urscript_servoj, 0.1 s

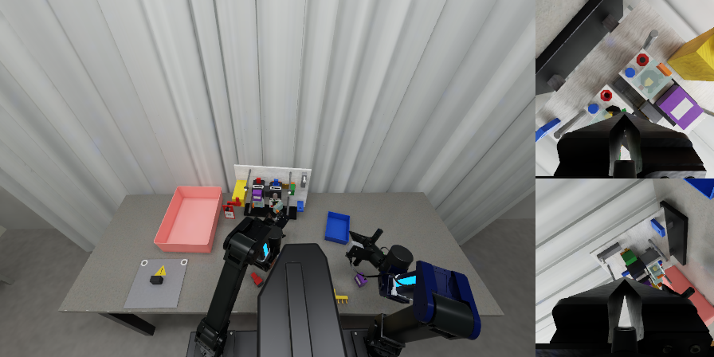R joints -21 84 11 60 -46 -72, 333 -240 239, 89 44 -16, -35 39 -85, 0. L joints -32 132 49 73 -34 41, 473 78 164, 98 6 -17, 8 69 72, 0. Camera -105 74 996, 70 1 -72, -1 -100 -1
servoj([-0.3698, 1.4608, 0.1983, 1.0521, -0.7950, -1.2583]) # right
rq_move(255) # right
servoj([-0.5523, 2.3040, 0.8548, 1.2712, -0.5960, 0.7155]) # left
rq_move(255) # left

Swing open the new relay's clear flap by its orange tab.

servoj([-0.5458, 2.3156, 0.8572, 1.2725, -0.5904, 0.6654]) # left
